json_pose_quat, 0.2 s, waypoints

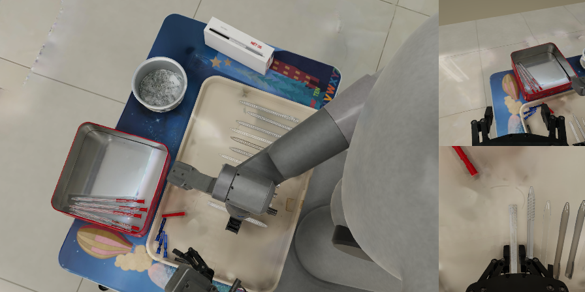R 201 48 16, 0 0 -100, -3 -100 0, 13. L 266 212 233, 82 -14 -55, -18 -98 -2, 70. Camera 182 208 1107, 9 -25 -96, -94 -35 0
{"right": {"position": [0.201, 0.048, 0.016], "rotation": [0.001, 1.000, -0.015, 0.000], "gripper": 0.013}, "left": {"position": [0.266, 0.212, 0.233], "rotation": [0.036, 0.877, -0.084, 0.471], "gripper": 0.070}}

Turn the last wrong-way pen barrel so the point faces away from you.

{"right": {"position": [0.201, 0.049, 0.010], "rotation": [0.001, 1.000, -0.014, 0.000], "gripper": 0.012}}
